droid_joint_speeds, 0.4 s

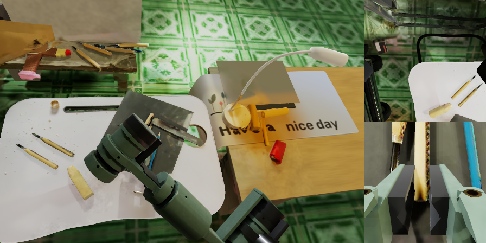R joints 147 -102 -110 -73 -7 111 63, 531 -116 22, 42 -21 -88, -45 -89 0, 11. L joints -13 108 -139 -94 104 143 -20, 406 422 327, 1 -1 -100, 100 -1 1, 75. Camera 251 -90 703, 47 -22 -86, -16 -97 16

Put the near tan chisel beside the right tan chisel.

[0.10, 0.01, -0.02, -0.22, 0.16, 0.14, -0.32, 1.00, 0.00, 0.00, 0.00, 0.00, 0.00, 0.00, 0.00, 0.00]
